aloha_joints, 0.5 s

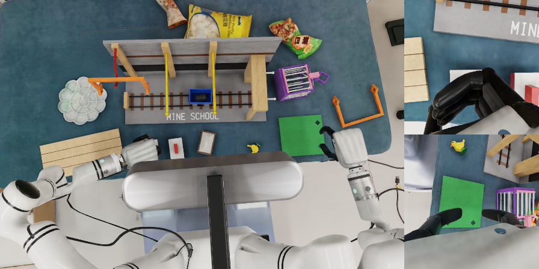R joints 5 -64 -6 -95 -91 89 -11, 291 -376 149, 35 39 -85, 91 8 41, 30, tips 1 99 120, -13 127 147, -18 70 92, -34 75 80, -51 77 69. L joints -50 -81 17 -70 117 66 30, 329 178 47, 26 0 -97, 4 -100 1, 49, tips 0 92 126, 16 135 147, 20 69 88, 37 74 78, 53 78 69. Camera 193 3 1127, 15 -1 -99, -10 -100 0
[-0.872, -1.413, 0.292, -1.227, 2.045, 1.144, 0.516, 0.47, 0.000, 0.092, 0.126, 0.016, 0.135, 0.147, 0.020, 0.069, 0.088, 0.037, 0.074, 0.078, 0.053, 0.078, 0.069, 0.089, -1.113, -0.106, -1.663, -1.592, 1.554, -0.189, 0.29, 0.001, 0.099, 0.120, -0.013, 0.127, 0.147, -0.018, 0.070, 0.092, -0.034, 0.075, 0.080, -0.051, 0.077, 0.069]

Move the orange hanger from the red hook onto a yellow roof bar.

[-0.905, -1.252, 0.290, -1.453, 2.035, 1.110, 0.579, 0.54, 0.000, 0.092, 0.125, 0.016, 0.134, 0.147, 0.020, 0.069, 0.088, 0.037, 0.074, 0.078, 0.053, 0.078, 0.069, 0.089, -1.113, -0.106, -1.663, -1.592, 1.554, -0.189, 0.33, 0.001, 0.100, 0.119, -0.013, 0.126, 0.147, -0.018, 0.070, 0.092, -0.034, 0.075, 0.080, -0.051, 0.077, 0.069]
